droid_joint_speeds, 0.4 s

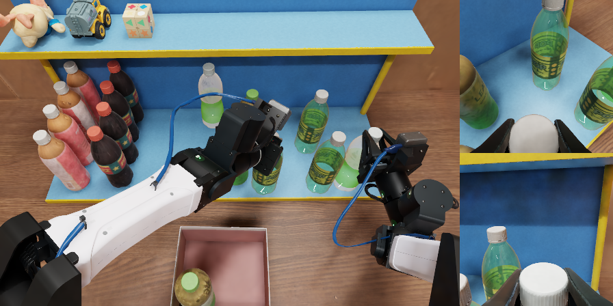R joints -20 93 26 73 -26 4, 410 -319 228, 99 11 10, 11 -99 -1, 29. L joints -42 106 81 -6 -2 0, 416 -111 215, 66 -54 -52, -64 -77 -1, 29. Camera 24 -21 741, 56 0 -83, -2 -100 -1

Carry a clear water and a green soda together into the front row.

[0.00, 0.00, 0.00, -0.01, 0.00, 0.00, 1.00, 0.00, 0.00, 0.02, -0.03, -0.01, 0.00, 1.00]
